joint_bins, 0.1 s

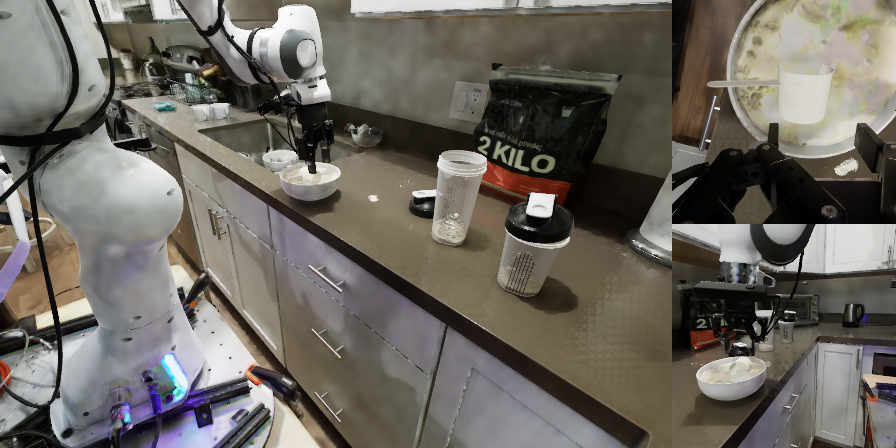R joints 17 -5 4 -136 -7 137 96, 482 167 99, 11 -5 -99, 93 36 9, 65. Camera -23 -491 408, 56 66 -50, 76 -65 0

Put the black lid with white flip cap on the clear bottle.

127 130 126 131 127 127 119 189
